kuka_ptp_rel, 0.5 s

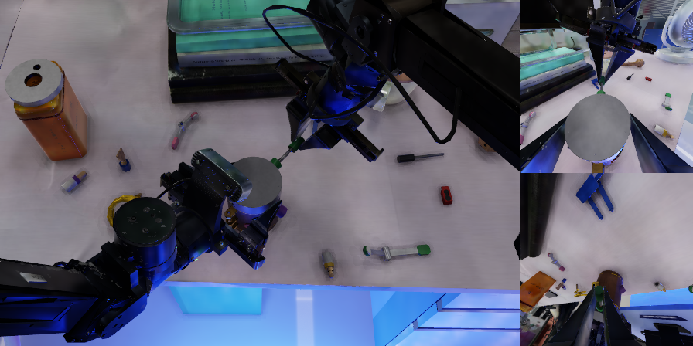R joints 28 121 108 -66 -19 69, 372 -47 98, -1 36 -93, -65 -71 -27, 11. L joints -41 98 26 57 -1 3, 306 18 89, 71 -66 -27, -68 -73 0, 74. Camera 6 3 682, 48 1 -88, 0 -100 -1

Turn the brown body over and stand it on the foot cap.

R: PTP_REL {A1 1.73, A2 -0.98, A3 -1.59, A4 1.19, A5 0.36, A6 1.82}
R: GRIP(3.8)
L: PTP_REL {A1 0.00, A2 -0.01, A3 0.00, A4 -0.11, A5 0.01, A6 0.00}
L: GRIP(33.3)
